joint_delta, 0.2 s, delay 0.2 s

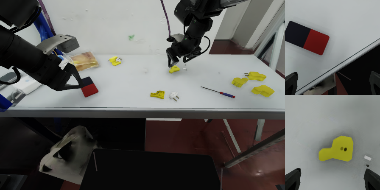R joints 30 135 112 -48 1 2, 462 -133 58, 29 16 -95, 47 -88 0, 76. L joints -35 74 47 -35 -2 -3, 256 229 127, 42 -25 -88, -52 -86 -1, 89. Camera -6 4 338, 69 3 -72, 3 -100 -2

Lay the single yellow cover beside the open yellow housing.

R499518503511503502501 L500500500500500500501
